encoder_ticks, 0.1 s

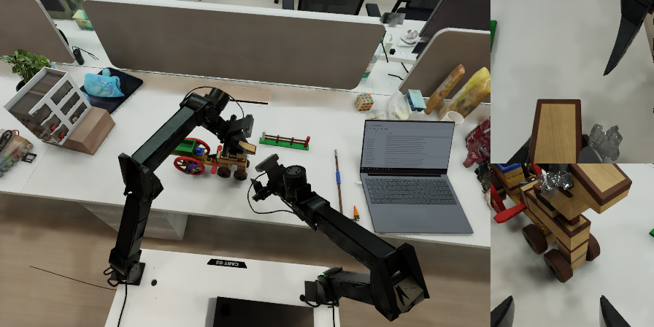R joints 31 75 38 8 -11 -8, 320 -71 131, 61 61 -50, 71 -71 0, 59. L joints -26 129 130 -70 40 60, 400 -14 173, -6 -70 -71, -100 7 1, 31. Camera -101 -41 888, 52 3 -85, 9 -100 2
2405,2901,2480,2134,1923,1958,59,1747,3516,3530,1251,2507,2732,31

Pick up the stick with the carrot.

2405,2901,2480,2134,1923,1958,60,1746,3501,3491,1284,2507,2732,0
